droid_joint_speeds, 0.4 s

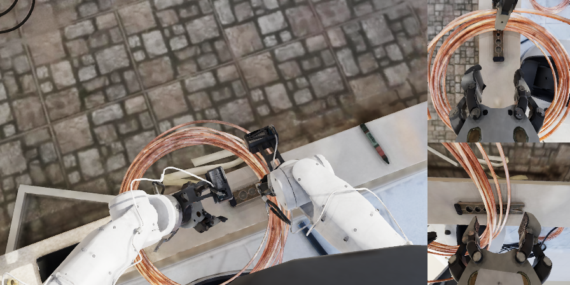R joints -69 -75 49 -72 -66 19 61, 372 -129 59, 21 4 -98, 26 -97 1, 91. L joints 59 -70 -25 -61 77 -29 -9, 338 20 72, 15 -65 -75, -97 -22 0, 66. Camera 190 45 1203, 25 -4 -97, -14 -99 0

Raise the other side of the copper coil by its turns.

[0.07, -0.10, 0.00, 0.30, 0.02, -0.08, -0.18, 0.29, 0.00, 0.00, 0.00, 0.00, 0.00, 0.00, 0.00, 0.46]
